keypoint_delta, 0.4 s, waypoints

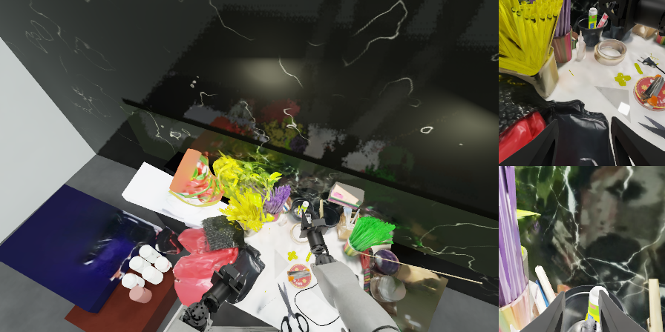R 232 922 406, -15 7 99, 99 0 15, 28. L -27 883 183, 57 44 70, 77 1 -63, 43. Base. Camera 1066, 0 82 57, 100 0 0

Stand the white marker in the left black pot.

R494489484503496501494497499 L500500500503500497497500503 B500500500
